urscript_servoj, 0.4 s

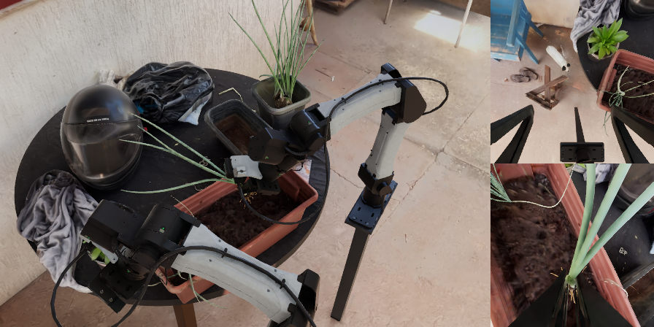R joints 57 86 75 -44 19 0, 258 -15 199, 56 27 -78, 69 -67 26, 12. L joints 12 78 99 -84 6 11, 279 355 310, 47 1 -88, 0 -100 -1, 98. Camera -146 610 1090, 36 -57 -73, -85 -53 0
servoj([0.9869, 1.5076, 1.3025, -0.7650, 0.3249, 0.0059]) # right
rq_move(223) # right
servoj([0.2176, 1.3542, 1.7343, -1.4636, 0.0993, 0.1965]) # left
rq_move(0) # left

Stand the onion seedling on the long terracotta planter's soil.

servoj([1.0217, 1.6036, 1.2945, -0.7762, 0.3642, 0.0479]) # right
rq_move(228) # right
